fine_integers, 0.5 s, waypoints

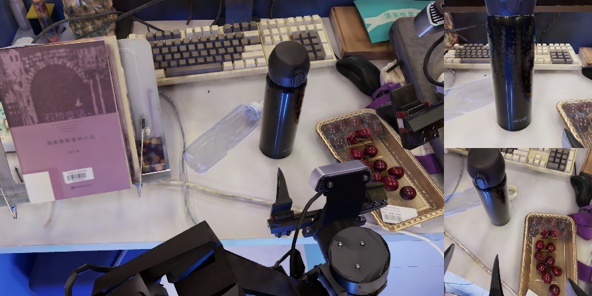R 281 -240 269, 70 22 -68, 30 -95 0, 88. L 311 -150 103, 100 8 -1, 8 -100 -2, 88. Camera -31 30 612, 62 -9 -78, -15 -99 0
28087,-23953,26943,-27412,-4294,-11928,8780,31098,-15015,10307,-21814,-646,-21524,8780

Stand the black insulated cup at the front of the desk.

27987,-23762,27093,-27326,-4390,-11895,8780,41318,-14932,8165,-21107,-1819,-20915,8780
